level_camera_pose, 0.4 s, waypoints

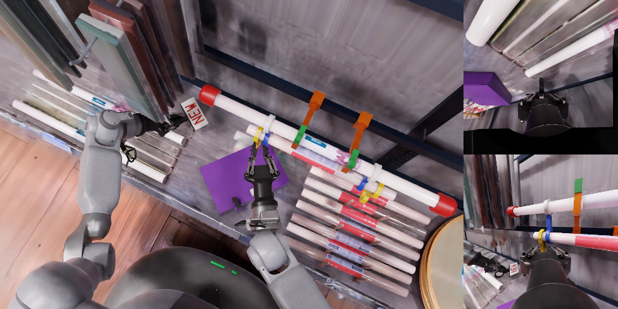R 72 995 351, -6 3 100, 100 0 6, 17. L -162 1216 496, 66 65 36, -48 0 88, 12. Camera 1291, 0 96 29, 100 0 0
R518749338494503600600500506017 L460804374566565536452500588012

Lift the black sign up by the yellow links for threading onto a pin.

R518749338494503600600500506000 L460803374567565536452500588000
